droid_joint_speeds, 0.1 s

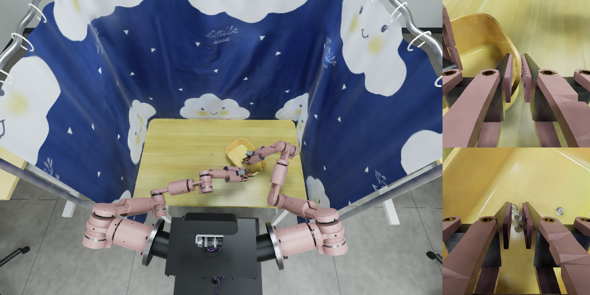R joints -59 109 123 -93 7 108 -77, 474 -149 36, 17 46 -87, 94 -35 0, 12. L joints -119 -116 150 -76 -6 51 -2, 373 -184 64, 24 -75 -61, -97 -20 -15, 9. Camera -130 -48 1298, 48 3 -88, 3 -100 -2

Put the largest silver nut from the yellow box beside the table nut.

[0.57, 0.10, -0.10, 0.63, -0.27, -0.30, 0.52, 1.00, 0.00, 0.00, 0.00, 0.00, 0.00, 0.00, 0.00, 1.00]
